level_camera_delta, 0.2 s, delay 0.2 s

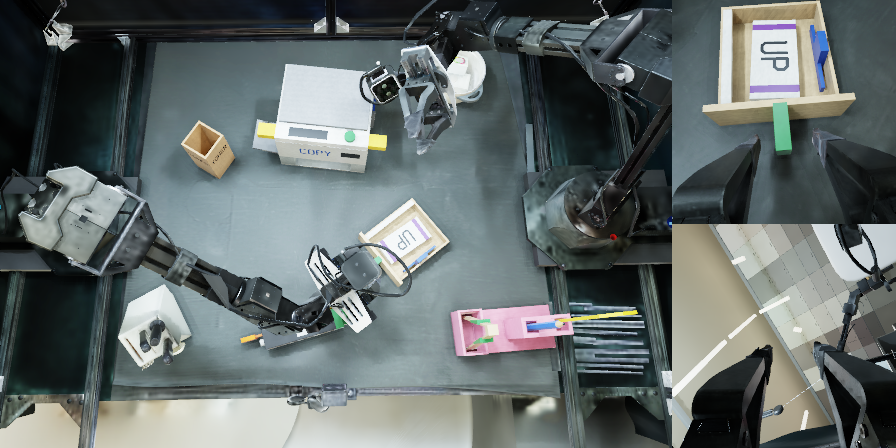R 119 629 288, -32 -13 -94, 48 83 -28, 31. L 59 870 137, 61 65 46, 60 0 -80, 41. Camera 906, 0 97 25, 100 0 0

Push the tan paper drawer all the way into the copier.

R507536477532486522499 L506507506500498500499
